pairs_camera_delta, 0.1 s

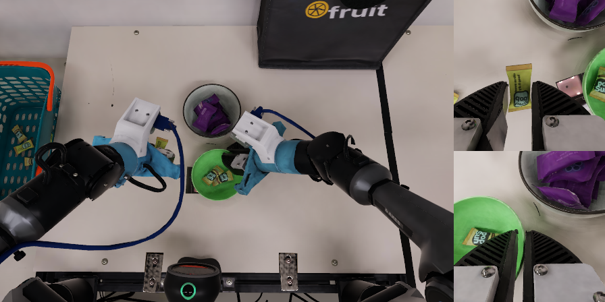R 8 8 676, -63 -1 77, 50 -77 40, 7. L -141 2 643, 16 -10 98, 93 34 -12, 22. Camera 847, -1 -27 -96

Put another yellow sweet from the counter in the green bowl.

R: position x=+0 y=+0 z=+0 rotation rx=+0.0 ry=+0.0 rz=+0.0 grip=-7 | L: position x=+68 y=+18 z=-40 rotation rx=+10.9 ry=+8.3 rz=+11.8 grip=-22
